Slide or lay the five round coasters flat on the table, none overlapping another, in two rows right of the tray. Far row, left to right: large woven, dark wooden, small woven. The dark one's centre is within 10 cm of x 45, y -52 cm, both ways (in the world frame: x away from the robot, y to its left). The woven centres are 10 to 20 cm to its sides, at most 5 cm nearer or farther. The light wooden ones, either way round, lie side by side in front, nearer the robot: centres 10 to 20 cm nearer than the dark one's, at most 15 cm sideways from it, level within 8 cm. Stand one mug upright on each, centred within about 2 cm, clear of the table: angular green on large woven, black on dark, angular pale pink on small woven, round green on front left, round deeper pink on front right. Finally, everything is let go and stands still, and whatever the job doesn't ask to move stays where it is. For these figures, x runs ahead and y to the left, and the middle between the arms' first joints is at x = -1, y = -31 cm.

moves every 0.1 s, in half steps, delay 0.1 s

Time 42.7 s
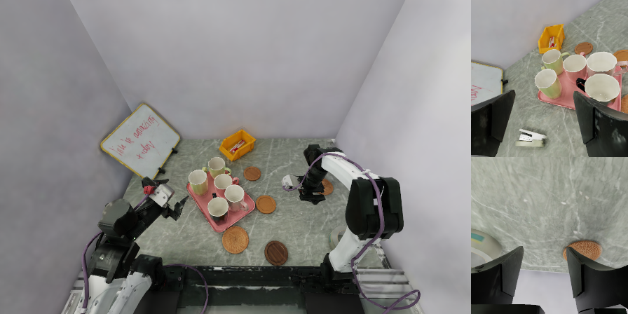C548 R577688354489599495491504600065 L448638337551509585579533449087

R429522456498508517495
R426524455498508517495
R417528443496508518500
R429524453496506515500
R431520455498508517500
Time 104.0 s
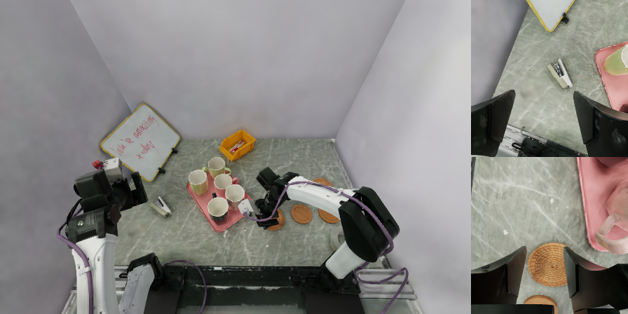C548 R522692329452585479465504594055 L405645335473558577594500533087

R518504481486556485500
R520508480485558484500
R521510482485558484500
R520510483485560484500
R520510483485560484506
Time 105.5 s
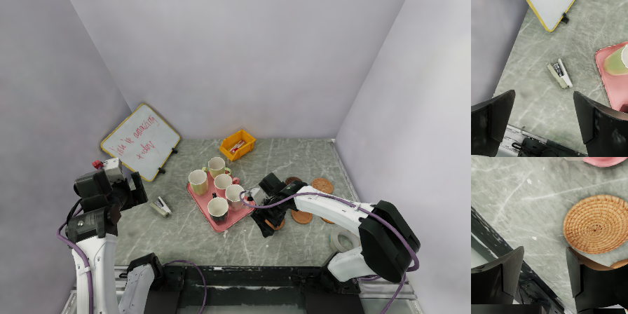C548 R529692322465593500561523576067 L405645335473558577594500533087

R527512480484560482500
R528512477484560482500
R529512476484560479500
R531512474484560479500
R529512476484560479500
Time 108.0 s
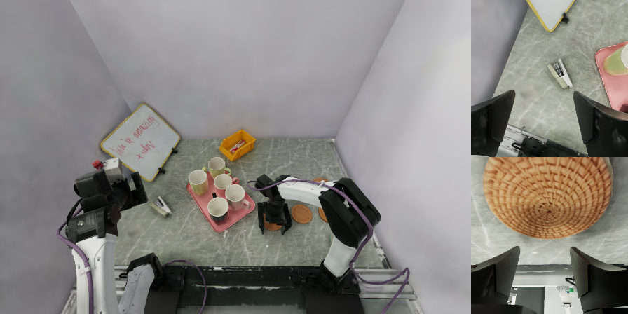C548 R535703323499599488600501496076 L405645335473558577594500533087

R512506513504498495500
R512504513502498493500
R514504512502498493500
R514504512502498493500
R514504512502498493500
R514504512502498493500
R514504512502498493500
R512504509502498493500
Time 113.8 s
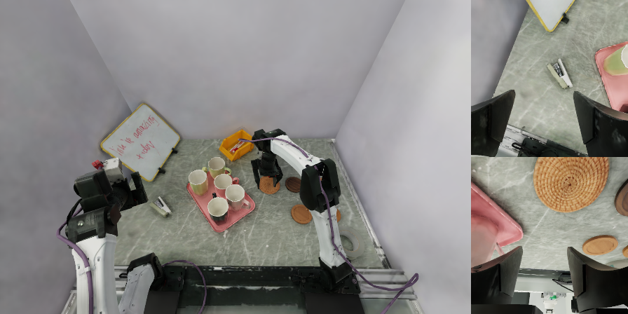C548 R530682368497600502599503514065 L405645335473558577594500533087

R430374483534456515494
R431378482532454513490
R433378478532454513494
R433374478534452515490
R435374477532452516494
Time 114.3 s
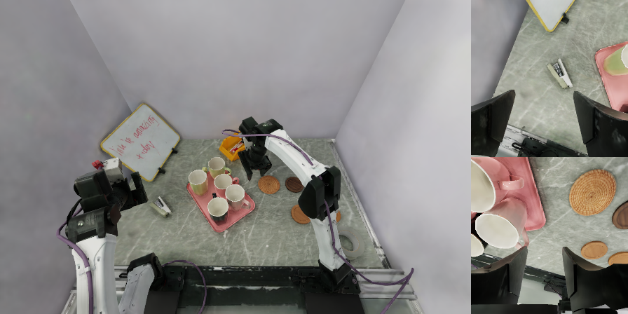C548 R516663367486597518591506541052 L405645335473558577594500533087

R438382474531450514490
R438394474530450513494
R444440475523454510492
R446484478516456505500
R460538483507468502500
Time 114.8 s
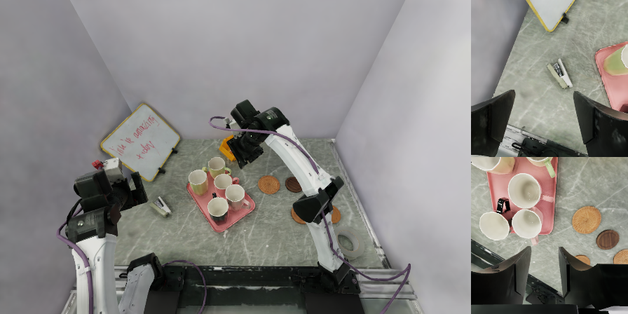C548 R505643366471590533576501565039 L405645335473558577594500533087

R464552489509480508500
R466538495514488515500
R462530503517492520500
R458526511520492523500
R463534508517494520500
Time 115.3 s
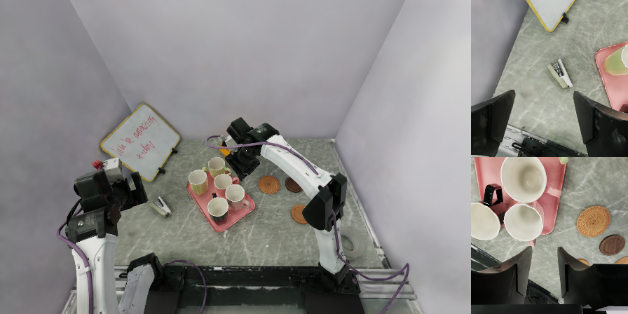C548 R505658363473592527570500571038 L405645335473558577594500533087

R466532505513494518500
R466516508513494518500
R466504505513494518500
R471498502512494516500
R475496496511494514500
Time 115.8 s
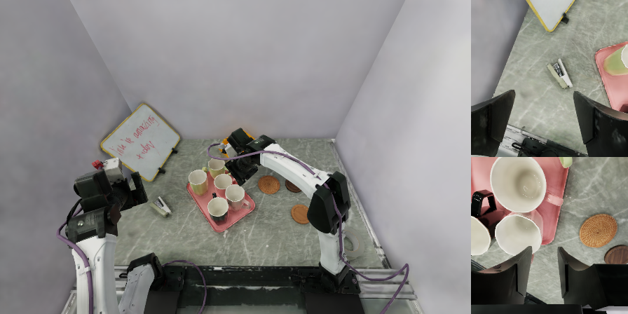C548 R504668364472591529570499571038 L405645335473558577594500533087

R476494495510494513500
R478494494510494513500
R478494494508494514500
R478494491507494512500
R478490491507496512500
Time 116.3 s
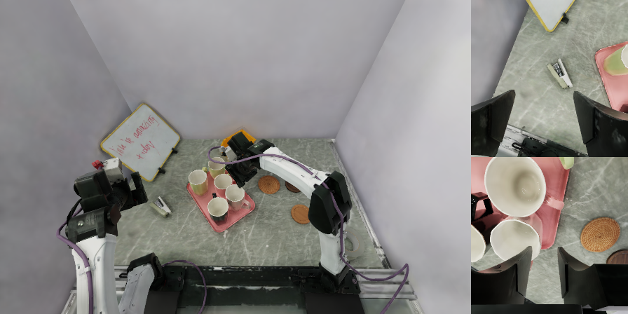C548 R503672364471591530570499572038 L405645335473558577594500533087

R478484491507496512500
R480482490507496512500
R480480490507496512500
R482480489507496512500
R482478489506496511500
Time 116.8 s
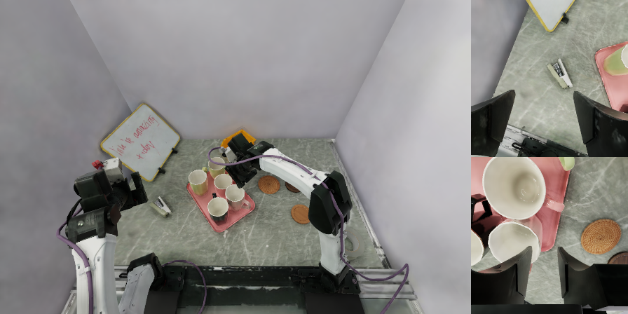C548 R503674365470591530570499572038 L405645335473558577594500533087

R482478489506494511500
R482476489506496511500
R482476489506496511500
R482476489506496511500
R482476489506496511500
R482476489506496511500
R483480490506496511500
R487486492503496508500
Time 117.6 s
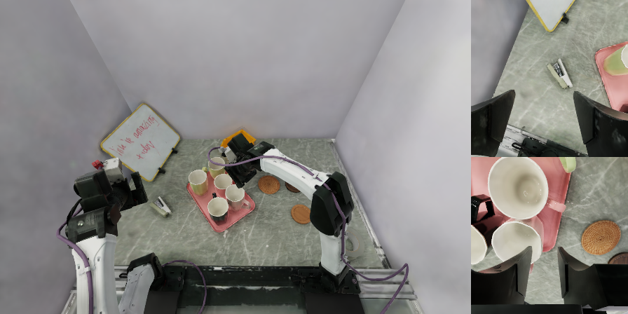C548 R502672364468589532569499572038 L405645335473558577594500533087

R492498499
R496506501
R497508500
R497508500
R497508500
R497508500
R497508500
R497508500
R499508498
R500508500
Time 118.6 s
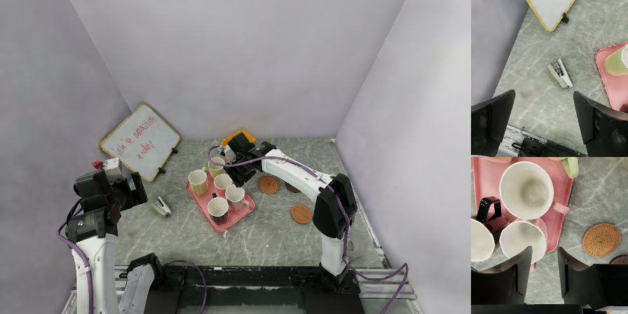C548 R501670364465588533568500573038 L405645335473558577594500533087

R500508500
R498524497
R495542496
R495564494
R495570496
R492566503
R492558509
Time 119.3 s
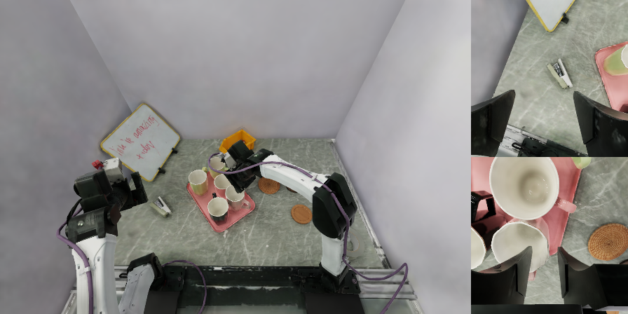C548 R501679361467589530567500574038 L405645335473558577594500533087

R490538513
R490524510
R492514509500502503463
R496514505497502500463
R498516501496502498475
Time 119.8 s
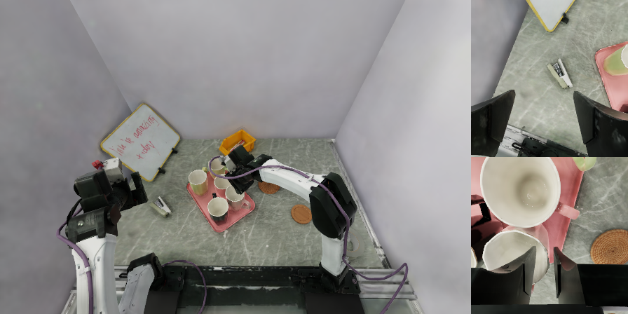C548 R500683362464588532567500574015 L405645335473558577594500533087

R498516501
R501516502
R501516502
R501492502
R500466503
R512424506496504498496
R518382511497506500496
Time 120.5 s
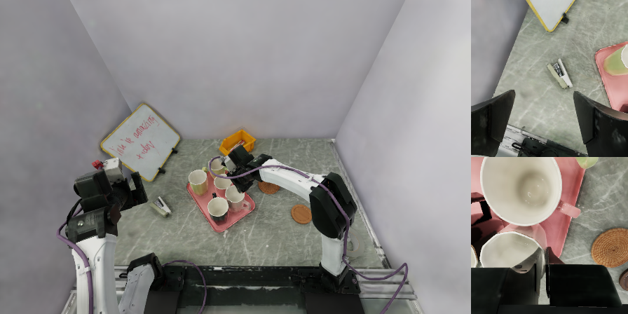C548 R501682361466589531567500574005 L405645335473558577594500533087

R541388524502510503496
R568416527502514503496
R598450527498516501496
R582464519499512498496
R579470515501510502496
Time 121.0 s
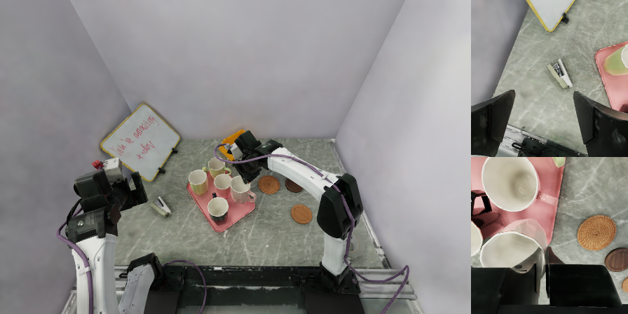C548 R509669365468589533572500569006 L405645335473558577594500533087

R574478512501510504496
R585482513501512504496
R569478518504510505496
R574474525506512505496
R572476523506512505496
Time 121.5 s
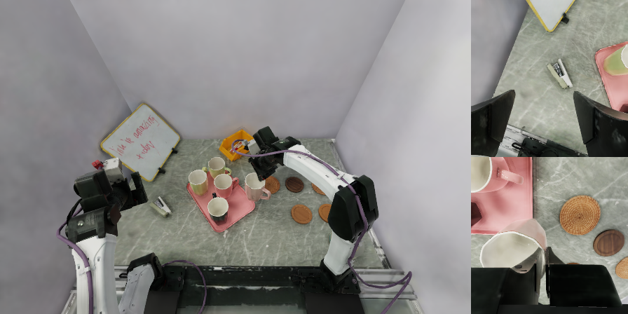C548 R526668368472590534578500562006 L405645335473558577594500533087

R582478523504514505496
R564478522505512506496
R570478523506512505496
R572482519505512506496
R583480520505514506496
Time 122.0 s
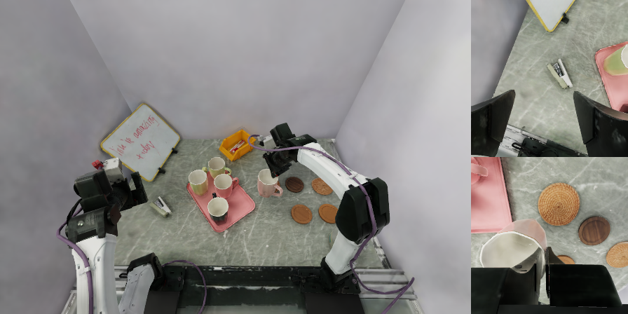C548 R538668371476590536583500556006 L405645335473558577594500533087

R564478522506512505496
R570478523506514505496
R570480520506512505496
R583482520505516504496
R569482518505512504496
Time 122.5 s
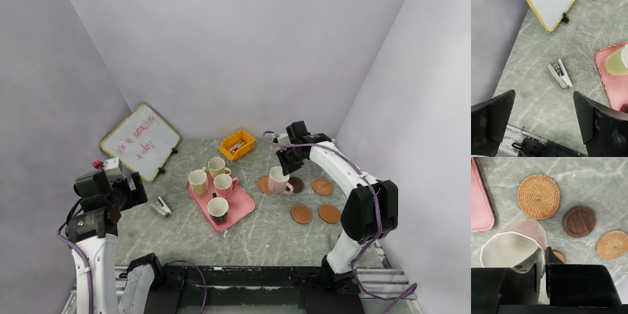C548 R551668374478590538588501548006 L405645335473558577594500533087

R573482517505514504496
R572482516505514504496
R582482519505516504496
R566482515505512504496
R573482517505514504496
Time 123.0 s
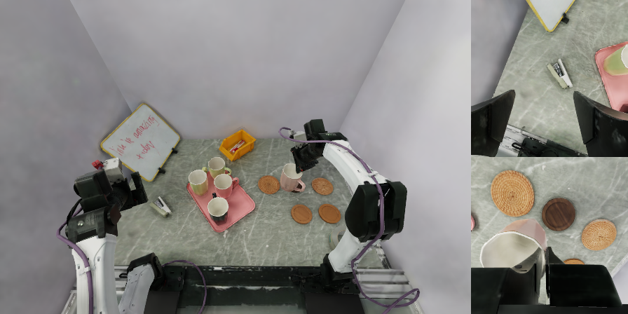C548 R567668377483589541593501537006 L405645335473558577594500533087

R572482519505512504496
R582482523504516505496
R567482522504512505496
R572482529505512504496
R570484533505512504496
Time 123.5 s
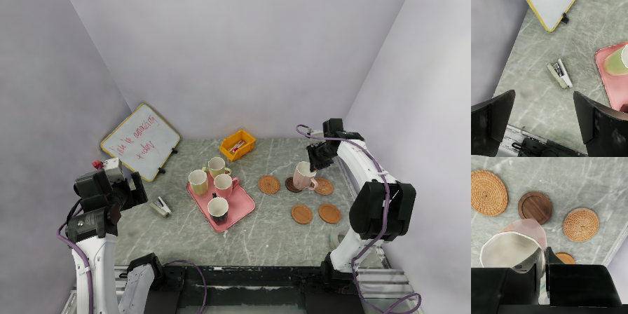C548 R583667378488589543597500526006 L405645335473558577594500533087

R582484536504514505496
R567484532504510505496
R576486531505512504496
R574488529505510504496
R582488533504512505496
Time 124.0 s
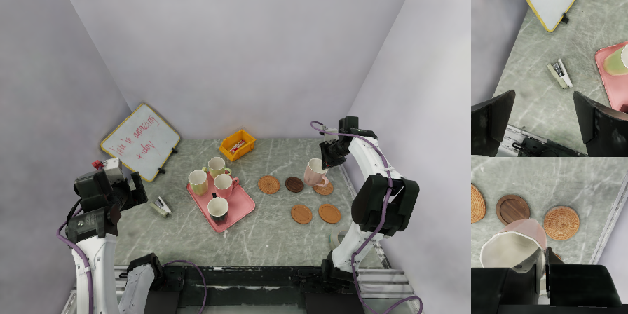C548 R595668381492589544598500518006 L405645335473558577594500533087

R567488532504510505496
R570502530504510502496
R566516525504508502496
R568522527505508504496
R553530530507504502496
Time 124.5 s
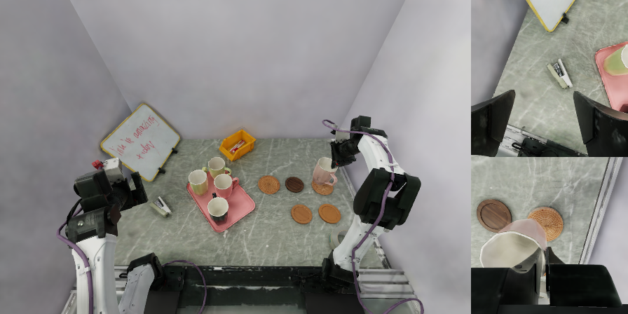C548 R607671384494590543599501511006 L405645335473558577594500533087

R538530531511502502496
R517526532513498500496
R505530526511498502496
R499526518507498502496
R499524516507498502496
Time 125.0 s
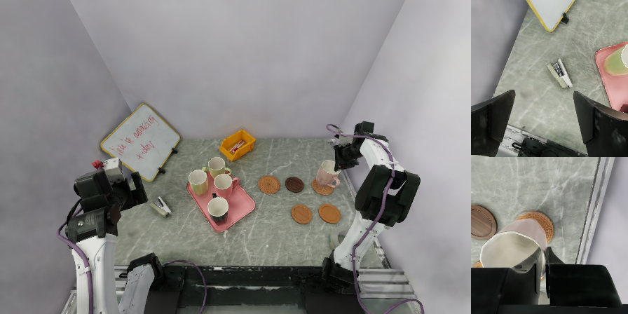C548 R613678385496590544600500508006 L405645335473558577594500533087

R499520516507498502496
R498520514507498502496
R498518511505498504496
R500516513507498502496
R500514513507498502496
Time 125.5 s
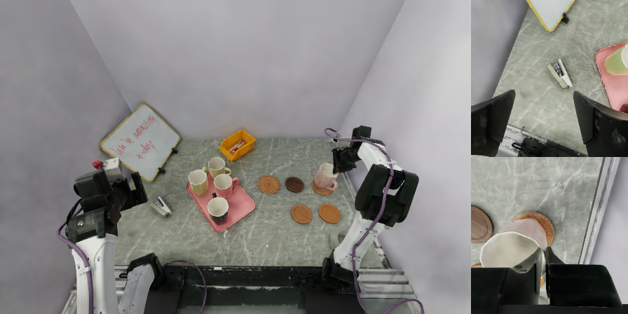C548 R612682385496589545600500508006 L405645335473558577594500533087

R500512513507498502496
R500512513507498502496
R500512513505498504496
R500512513505498504533
R500512513505498504533
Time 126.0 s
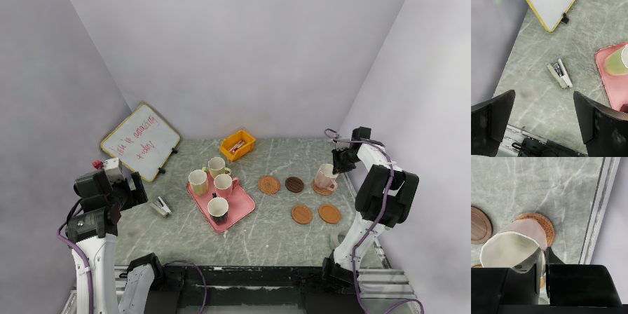C548 R612682385496589546600500508007 L405645335473558577594500533087

R500512513504498502528
R499512506
R498512501
R499514498
R499514498
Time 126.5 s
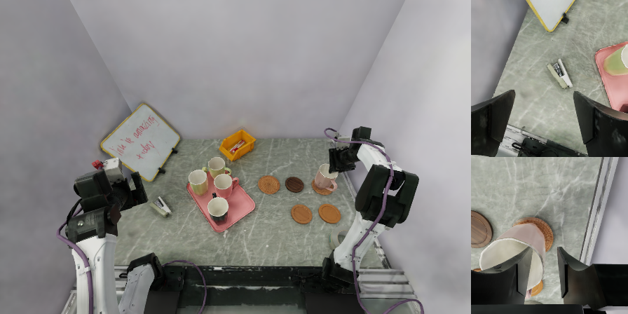C548 R613682387496587549600500508037 L405645335473558577594500533087

R498514497
R498514497
R498514497
R498514497
R499514498
R499514498
R499514498
R499514498
R499514498
R499512498
R499512498
R499512498
R500512497
R502490489
R502466479
R504422462
R506378448
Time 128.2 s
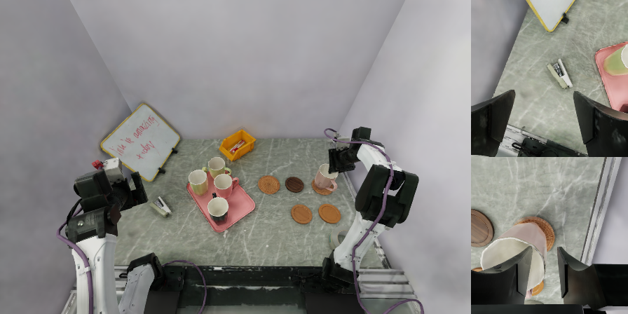C548 R612683386495588547600501509037 L405645335473558577594500533087

R485350444503496500500
R466340438506492498500
R436388435503486500500
R416438438498484501500
R401476449496480501500
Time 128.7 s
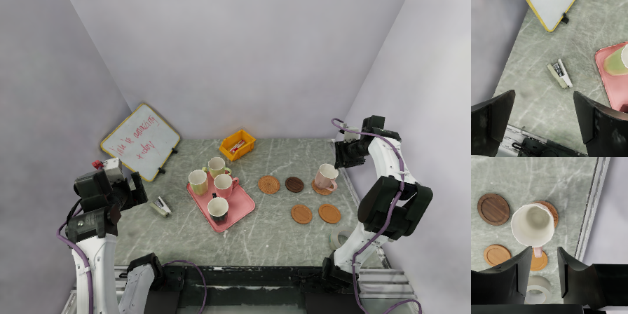C548 R608662378494587549599500512037 L405645335473558577594500533087

R422498459492486503500
R428500461494488502500
R431496465497490502500
R416494458498488501500
R430486470500492500500
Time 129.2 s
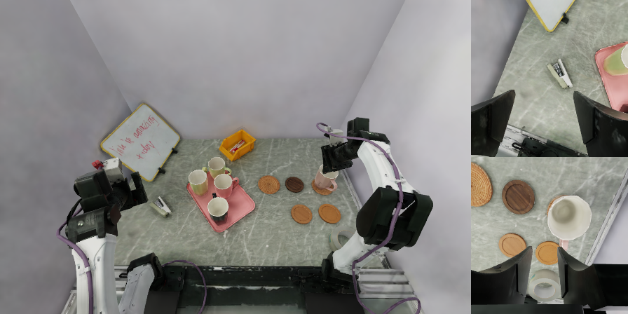C548 R592662372487588545597502526037 L405645335473558577594500533087

R434484472502494499500
R437488473502496499500
R426496465499494498500
R440492473
R442488476503498498500
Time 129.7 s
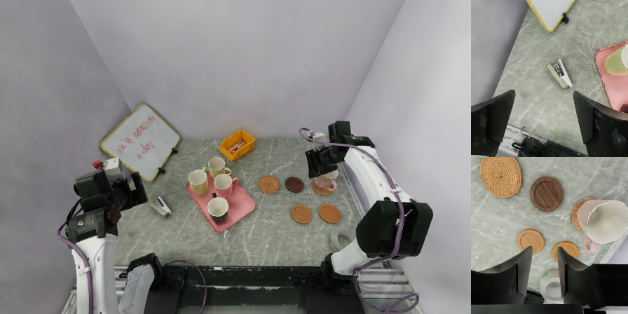C548 R574661366480588542592502538037 L405645335473558577594500533087

R442490476503498498500
R427494470502494499500
R442492476
R443490478504498499500
R443492478503498498500
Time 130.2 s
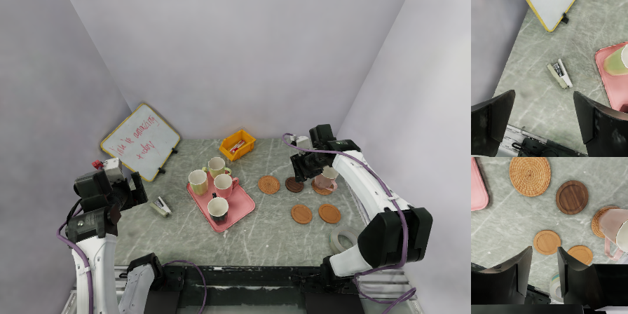C548 R562661362477588541589502546037 L405645335473558577594500533087

R427492473503496498500
R442490479
R444492479504500499500
R446492481504500499500
R430494477503496498500
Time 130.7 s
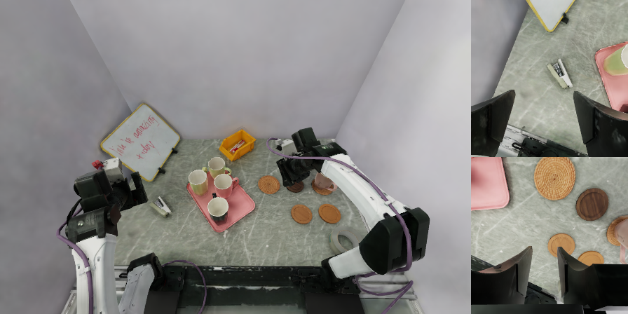C548 R548661357474588539585502553037 L405645335473558577594500533087

R441492482
R442492483503498500500
R442492489504500499500
R426492485504496499500
R437492490
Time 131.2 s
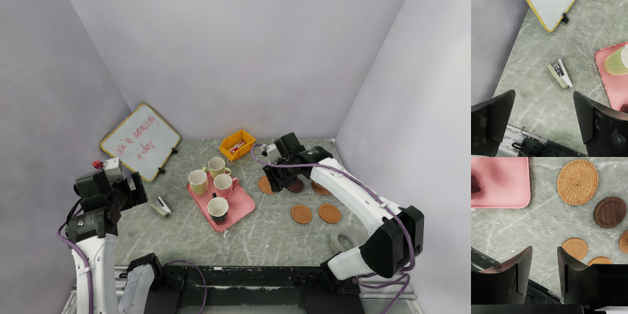C548 R535662351470589536579502561037 L405645335473558577594500533087

R436490495504498499500
R433482501507500500500
R418478497508496501500
R430480497507498502500
R433482498507498502500
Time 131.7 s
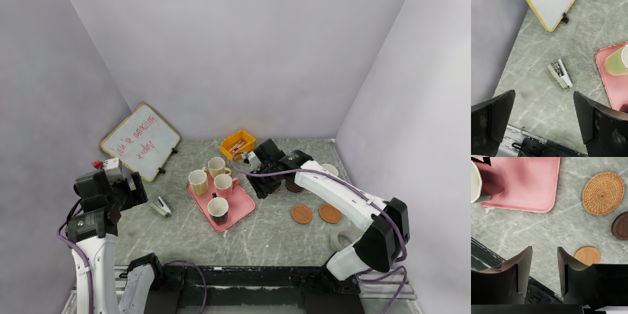C548 R520663346468589531573502569037 L405645335473558577594500533087

R432480499507500502500
R416480495508496501500
R429480496507498502500
R432484496507498502500
R430482497507498502500
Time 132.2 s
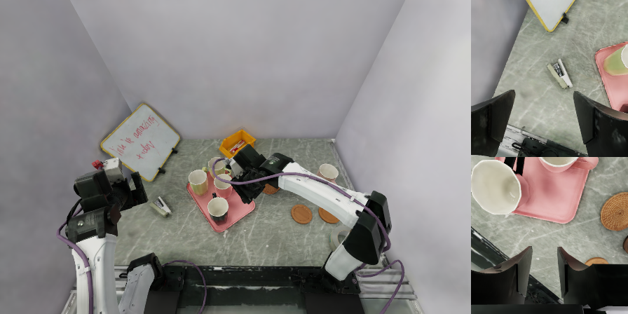C548 R507663342465589528566502575037 L405645335473558577594500533087

R415480494507496502500
R428482491507496502500
R433486491506498501500
R436486491504498499500
R418482491506496501500
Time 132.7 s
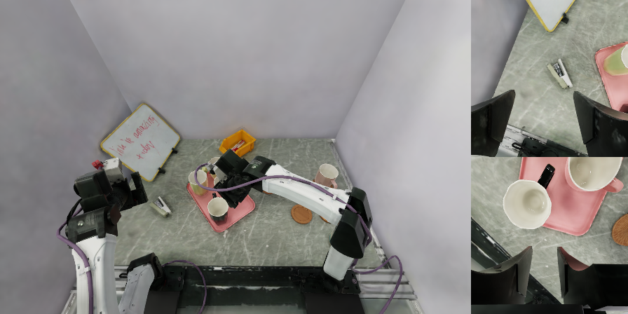C548 R493663338462589526560502580037 L405645335473558577594500533087

R434486489
R442498486503496498500
R452502489503498498500
R447502493503498498500
R451504492503498498500
